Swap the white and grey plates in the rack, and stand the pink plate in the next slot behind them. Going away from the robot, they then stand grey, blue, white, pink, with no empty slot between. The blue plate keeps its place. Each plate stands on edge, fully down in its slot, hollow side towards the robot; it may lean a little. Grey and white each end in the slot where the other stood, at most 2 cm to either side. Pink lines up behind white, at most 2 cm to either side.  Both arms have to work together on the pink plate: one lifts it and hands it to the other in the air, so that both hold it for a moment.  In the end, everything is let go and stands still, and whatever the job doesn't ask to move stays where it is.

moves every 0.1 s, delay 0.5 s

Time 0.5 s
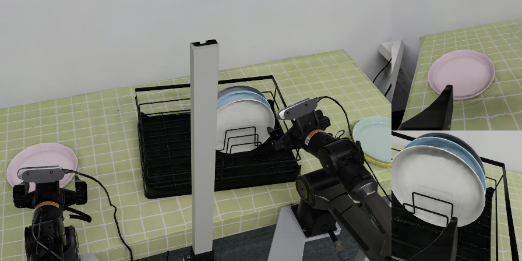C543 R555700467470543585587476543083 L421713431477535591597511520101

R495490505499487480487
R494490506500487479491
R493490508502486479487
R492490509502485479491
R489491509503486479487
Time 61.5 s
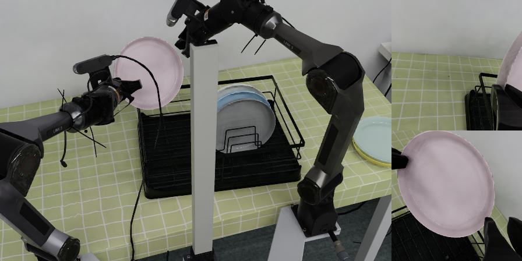C543 R490665501445569547535469588017 L455686485499545589595473515004

R493508508
R496504507
R497503506
R496503505
R496504505
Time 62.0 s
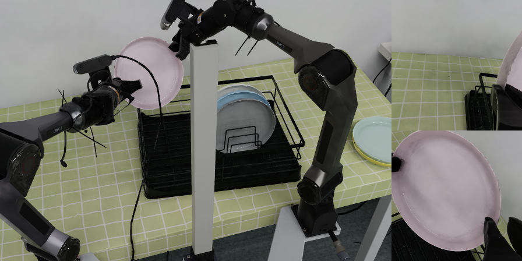C543 R486670504444569545533469589017 L455686485499545589595473515004

R495504505
R497503504
R498501502
hold
hold
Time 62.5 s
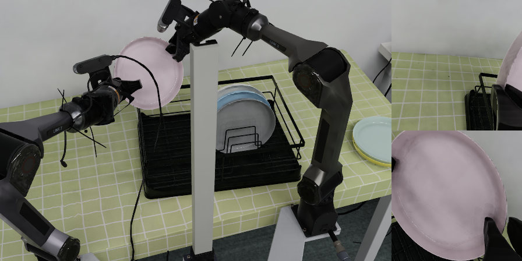C543 R484672506443569545533469589017 L455686485499545589595473515004

hold
R500499500500499502483
R500499500500499501483
R500499500500500501495
R500501498
R500501498
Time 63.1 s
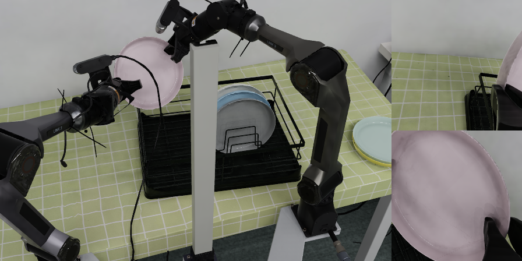C543 R483674507443569545533469589017 L455686485499545589595473515004

hold
hold
hold
hold
hold
hold
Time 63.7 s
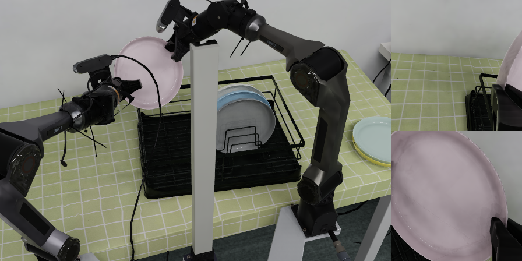C543 R483673508442568545533469589004 L455686485499545589595474515004

L500501500500500499517
L499501500500500499517
L499501500500500500512
R499495501
R499494502
R499494502
R499494502
R499495502 L500500498
R500497501 L500500497
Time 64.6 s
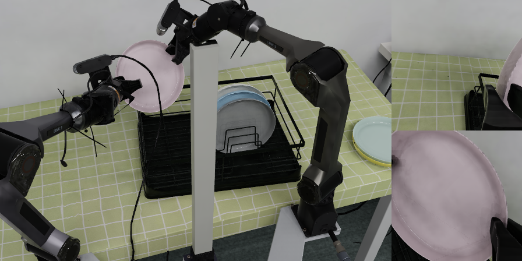C543 R483675507443570544532470590004 L455686485499545589595473515019

L499495486
L499490476
R511489501506501498497 L495491469499500500521
R522479502511503495497 L489496469499499500521
R528475502513504494497 L487500472499499501511
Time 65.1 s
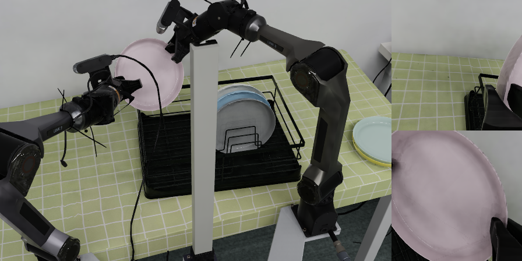C543 R483674507443569544533470589004 L455686485499544590595473514019

R533474502514504492497 L485504475499499501521
R535477501514504491497 L483506477498499501521
R532482501512504492497 L484507480498499501511
R534483502513505491497 L482508480498499500521
R536482502514505491497 L480508479499499500520
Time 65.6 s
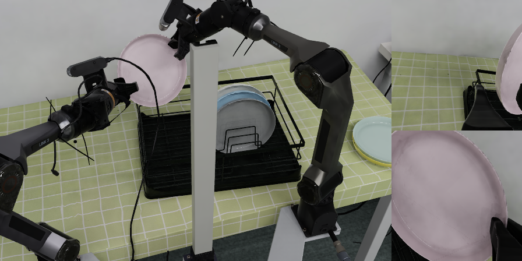C543 R488667508445565552534461585004 L453681475500543590595472513040

R531486502512504492497 L484508482499499500511
R534485502514505491497 L485507481499500500522
R537484504515506491497 L484507479499501500521
R532488505513505492497 L487507482499501500511
R533488505515504491497 L494506489
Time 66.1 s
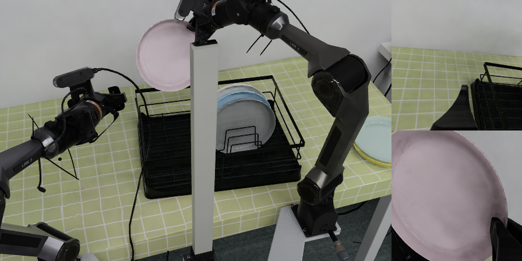C543 R501656508454557568534441573004 L445683466499544590595473515079

R536488505516505489497 L499504496
R532500504515504484497 L501502499
R525510503513503480497 L501502499
R515522502509501477497 L501502499
R508529501507499476497 L501502499
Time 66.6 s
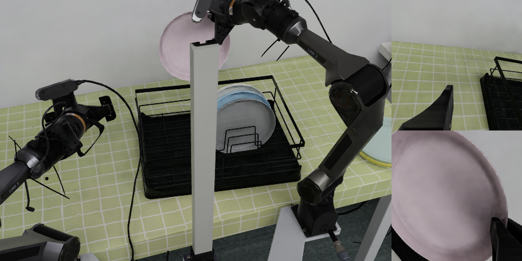C543 R512650508462549578531427561004 L440684460498544590595473515100

R506531499505499476497
R506530498504500478497
R507524498504501482497
R506520498503501485497
R506517498502501488497
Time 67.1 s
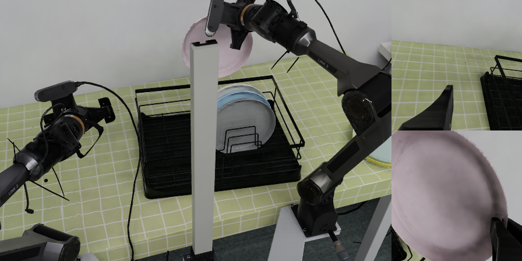C543 R521654509475543587513413547004 L440685460499544590595473515100

R506515497502501489497
R506514498502501491497
R506513498502501491497
R506511498502501492497
R507511498501501491497
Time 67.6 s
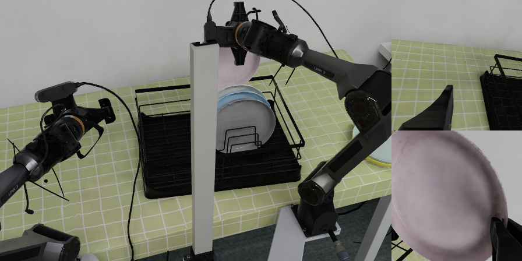C543 R522663507483544588494410543004 L440685460499545590595473514100

R507509498501501492497
R507507499501501494497
R506504500501501495497
R506503501501502496497
R505502501501502496497
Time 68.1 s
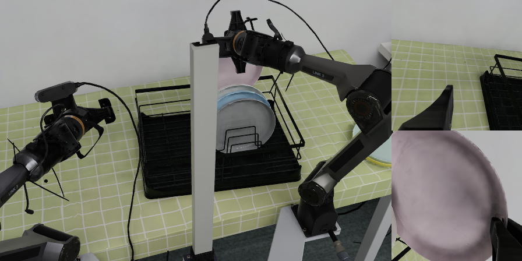C543 R523667506485544589487410542004 L440685460499545590595473514100

R505502501501502496497
R504503501501501496497
R503503501
R501502501
hold
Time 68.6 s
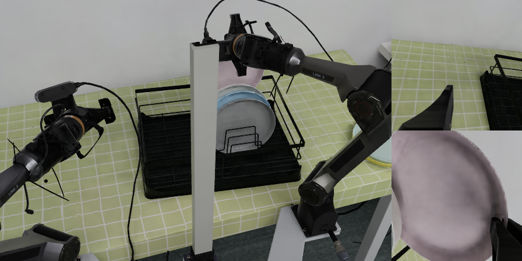C543 R523668505487544589485410542004 L440685460499545590595473514100

hold
hold
R501503499500500500508
R502505497501500501500
R502506497
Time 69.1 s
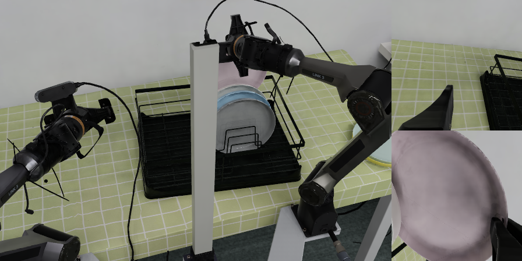C543 R524668506489543589482411541004 L440685460499545590595473514100

R501506497
R500505497
R499504497
R498504497
R498504496
R498504496
R498504495
R498505495
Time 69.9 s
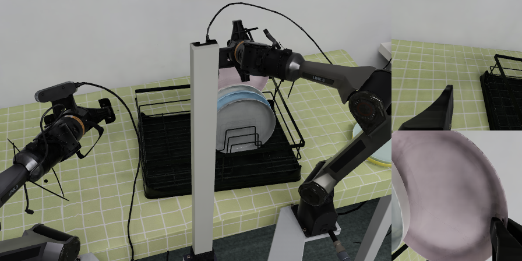C543 R526672505490543590482411541004 L440685460499545590595473514100

R498504496
R499505497
R499505497
R499505497
R498506497
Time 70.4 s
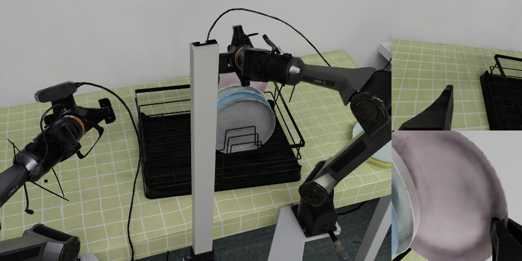C543 R526675504490543590482410541004 L440685460499545590595473514100

R498507496
R498507496
R499507497
R499508498
R499507498
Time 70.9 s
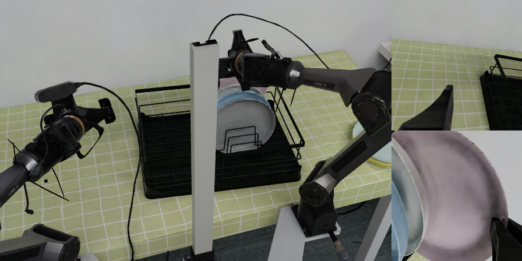C543 R526677503490542590482410540004 L440685460499545590595473514100

R499508498
R499509499
R498508499
R498509499
R498510499
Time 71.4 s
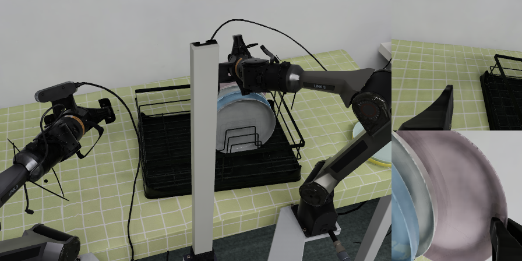C543 R526680502489542590483410540004 L440685460499545590595473514100

R498510499
R498511499
R497511499
R497510500
R498508500
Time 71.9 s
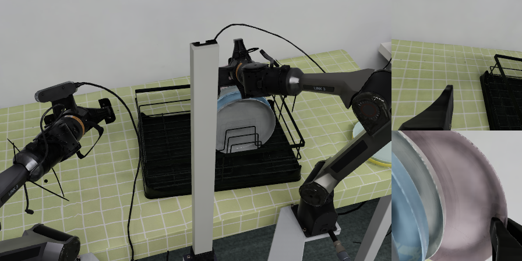C543 R527682502489542590484410540004 L440685460499545590595473514100

R498506500
R498504500
R498503500
R499503500
R499503500
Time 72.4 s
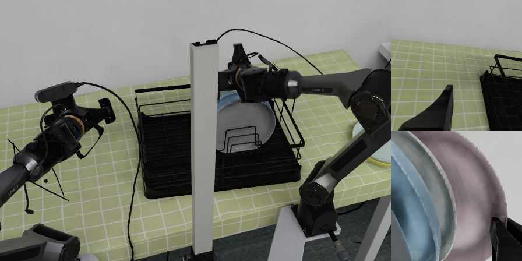C543 R526685502488542590484410540004 L440685460499545590595473514100

R499503500
R499502499
hold
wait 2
R500508500494500499500
R500514499488500498500
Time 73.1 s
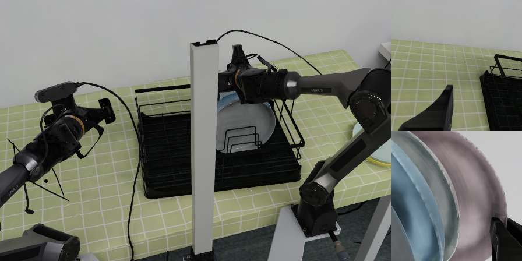C543 R526686502488542590483410540004 L440685460499545590595473514100

R499512499489499498500
R500513499486500498500
R500514500484500498500
R500512500486500498508
R500513499485500498500
R501514499484501498500
R501511499487500498500
R501512498486501498500
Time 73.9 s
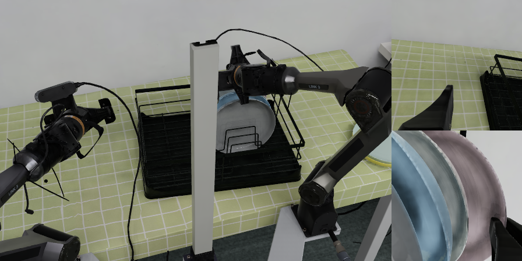C543 R526689502489554584481416551005 L440685460499545590595473514100

R501513497484501497508
R502512497485501497500
R503512497489501498500
R504511497492501498500
R505510497495502498500
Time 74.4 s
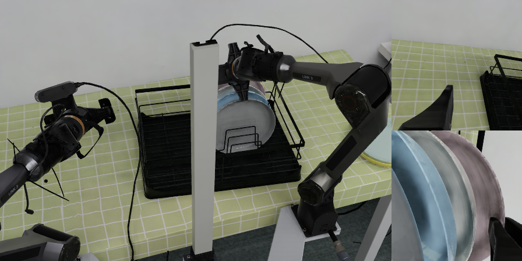C543 R525692503490567574479426564007 L440685460499545590595473514100

R505510498495502498500
R504509498496502498500
R504509498496501498500
R504509498496501499500
R504508498497501499500
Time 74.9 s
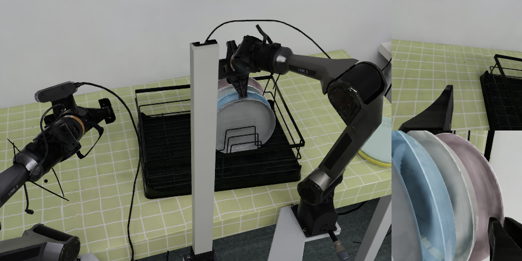C543 R524693502490574567477433571008 L440685460499545590595473514100

R504508498497502499500
R504506498
R503501499
R501496499501501501508
R500495499
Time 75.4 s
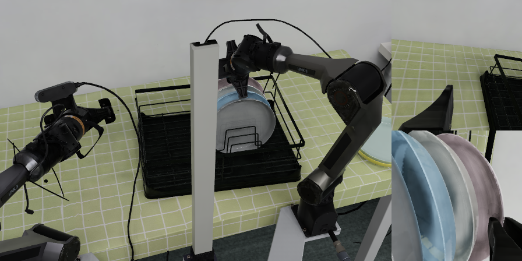C543 R524694502490575566477434572009 L440685460499545590595473514100

R500496499
R500496499
R499496499
R498496500
R498497500
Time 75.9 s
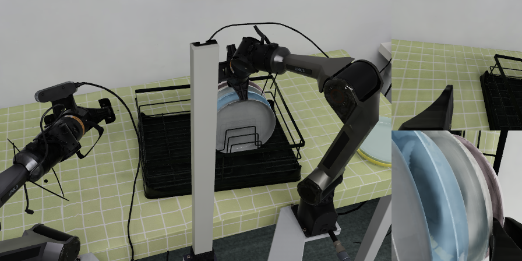C543 R525697502493577563477437574009 L440685460499545590595473514100

R498497501
R499497501
R499498501
R499498501
hold
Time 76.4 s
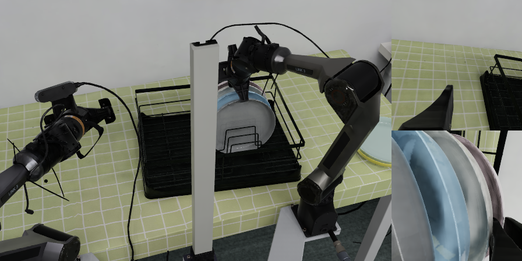C543 R526696502493577563478437574009 L440685460499545590595473514100

hold
R499499501500499500514
R499498502500499500505
R499498501
R498499499
R499492495
R499485490
R500476481500499502506
R500471473500499505506
R500475471499499510524
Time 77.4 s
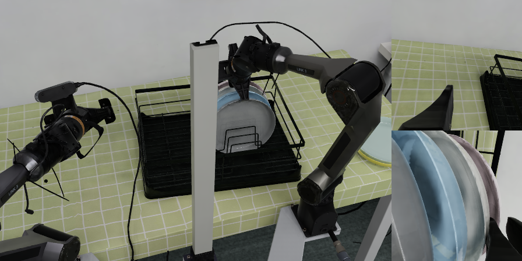C543 R526695501493577564478437574015 L440685460499545590595473514100

R500482474498499513521
R499488479497499513510
R498496486497498508500
R498498490498498507520
R500499491498499506520
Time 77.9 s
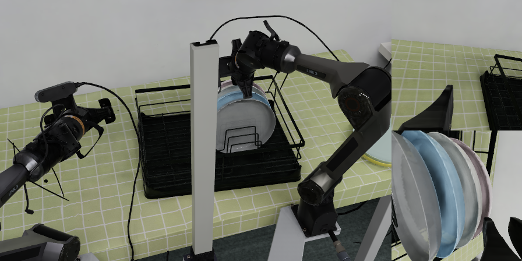C543 R527686493490576564482436574030 L440685460499545590595473514100

R500498492499499506511
R499497493500499507500
R499497494500499506500
R498497495500499506500
R497497495500499506500
